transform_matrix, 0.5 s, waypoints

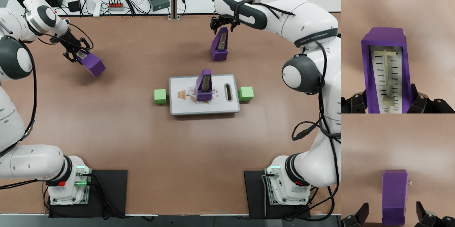R 689 -247 186, -1 -5 -100, 14 -99 5, 84. L 591 505 92, -28 -38 -88, 77 -63 3, 67. Camera -85 17 1041, 35 2 -94, 0 -100 -2
right matrix: 0.990 0.143 -0.013 0.689 0.142 -0.988 -0.051 -0.247 -0.020 0.049 -0.999 0.186; gripper: 0.084
left matrix: 0.571 0.773 -0.277 0.591 0.674 -0.634 -0.379 0.505 -0.469 0.029 -0.883 0.092; gripper: 0.067

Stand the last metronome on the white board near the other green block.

right matrix: 0.990 0.140 0.000 0.690 0.140 -0.989 -0.046 -0.249 -0.006 0.045 -0.999 0.167
left matrix: 0.695 0.701 -0.160 0.582 0.676 -0.713 -0.188 0.416 -0.246 0.022 -0.969 0.115; gripper: 0.027
